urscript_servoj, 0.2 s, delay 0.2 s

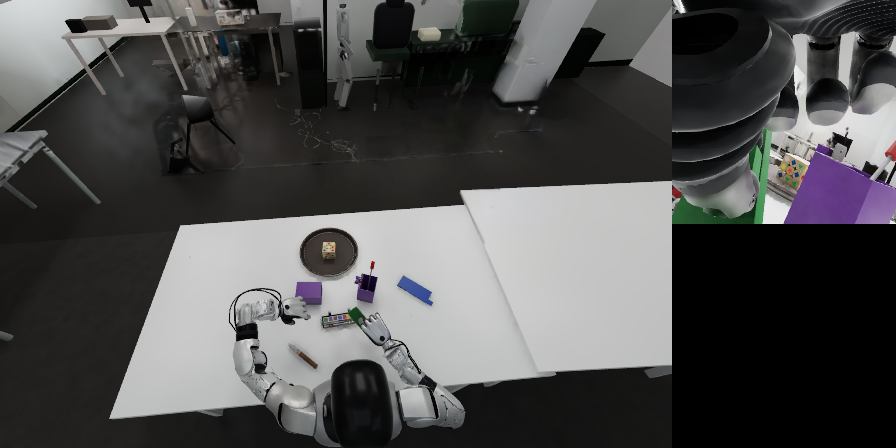R joints 10 -44 35 -34 -86 15 3, 271 -70 87, 63 14 -77, -58 -58 -57, 19, tips -6 -84 130, -7 -116 130, 4 -79 86, 19 -84 84, 33 -87 74. L joints -49 56 -29 38 36 -83 -24, 285 167 121, -1 -1 -100, 26 -97 1, 32, tips -13 74 135, -14 119 134, -1 79 85, 14 83 83, 28 83 77. Camera -73 42 1062, 64 -2 -77, -6 -100 -2
servoj([0.1748, -0.7625, 0.6076, -0.5906, -1.5076, 0.2668, 0.0562]) # right
rq_move(197) # right
set_thumb([-0.006, -0.084, 0.130]) # right
set_index([-0.007, -0.116, 0.130]) # right
set_middle([0.004, -0.079, 0.086]) # right
set_ring([0.019, -0.084, 0.084]) # right
set_little([0.033, -0.087, 0.074]) # right
servoj([-0.8513, 0.9834, -0.5096, 0.6697, 0.6227, -1.4472, -0.4189]) # left
rq_move(159) # left
set_thumb([-0.013, 0.074, 0.135]) # left
set_index([-0.014, 0.119, 0.134]) # left
set_middle([-0.001, 0.079, 0.085]) # left
set_ring([0.014, 0.083, 0.083]) # left
set_little([0.028, 0.083, 0.077]) # left

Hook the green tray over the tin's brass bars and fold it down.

servoj([0.0380, -0.8027, 0.7003, -0.5668, -1.7030, 0.1480, 0.0683]) # right
rq_move(255) # right
rq_move(150) # left
set_thumb([-0.013, 0.075, 0.135]) # left
